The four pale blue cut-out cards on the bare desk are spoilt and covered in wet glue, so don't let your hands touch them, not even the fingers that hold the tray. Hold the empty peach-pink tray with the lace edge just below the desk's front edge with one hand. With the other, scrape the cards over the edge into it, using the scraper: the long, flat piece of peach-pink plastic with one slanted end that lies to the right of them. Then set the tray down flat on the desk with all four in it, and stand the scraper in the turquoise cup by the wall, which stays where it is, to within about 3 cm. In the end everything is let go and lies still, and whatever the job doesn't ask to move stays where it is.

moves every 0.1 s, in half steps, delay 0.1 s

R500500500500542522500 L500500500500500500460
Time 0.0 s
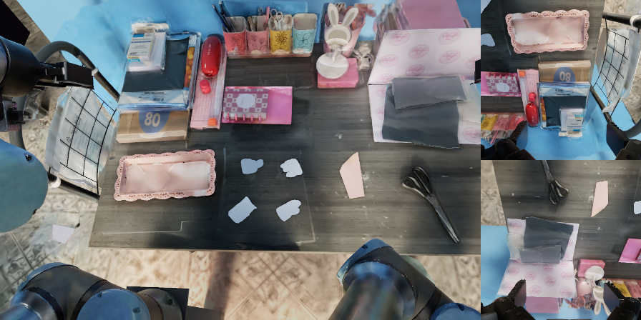C562 R597610341502588548400501502088 L416606349501586551400499504088

R500500500502582544500 L500500500500500500460
R500500500502612562500 L500500500500500500460
R500498500502612562500 L500500500500500500473
R500500500502612562500 L500500500500500500488
R500498502503612560500
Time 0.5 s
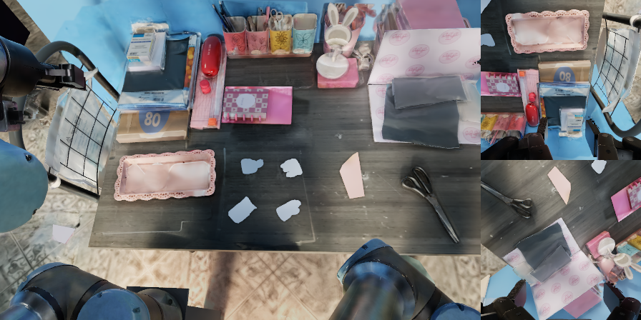C562 R597610341502588548430467563088 L416606349501586551400499504045

R500500500503612560500
R500500500502612562500
R500500500502612562500
R500500500502612562500
R500500500503612560500
